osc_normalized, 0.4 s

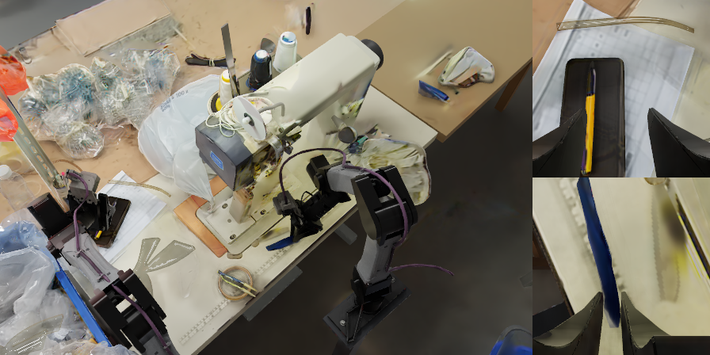R 252 -200 34, 18 73 -66, 93 -35 -13, 13. L 596 157 126, 53 -73 -43, -81 -59 1, 44. Camera -175 246 1255, 42 -35 -84, -63 -77 0

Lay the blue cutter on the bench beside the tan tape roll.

[0.003, -0.003, -0.051, 0.003, 0.003, 0.004, 1.00, 0.000, 0.000, 0.000, 0.000, 0.000, 0.000, -0.02]
